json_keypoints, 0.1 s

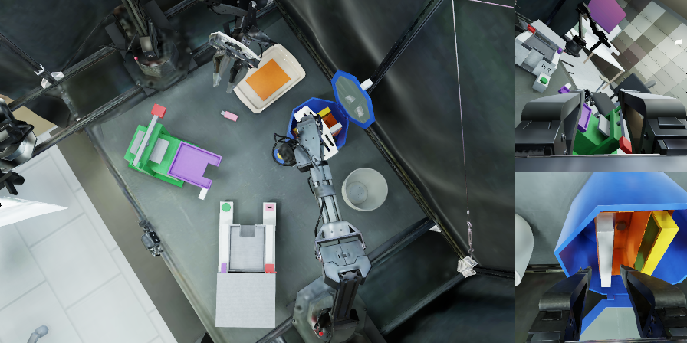R 270 -35 126, 34 -5 -94, 4 100 -4, 36. L 89 201 255, -75 -66 -1, -48 53 70, 36. Camera -63 -163 1283, 10 12 -99, 83 -56 1
{"right": {"points": [228.8, -28.9, 238.8, 269.1, -62.9, 127.5, 271.1, -7.3, 125.2]}, "left": {"points": [179.9, 279.5, 256.3, 76.2, 215.5, 274.3, 102.8, 185.7, 235.4]}}

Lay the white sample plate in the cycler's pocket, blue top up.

{"right": {"points": [229.3, -27.3, 229.2, 270.1, -45.2, 117.3, 271.0, -25.3, 116.2]}, "left": {"points": [179.9, 279.5, 256.5, 76.1, 215.6, 274.5, 102.9, 185.7, 235.4]}}
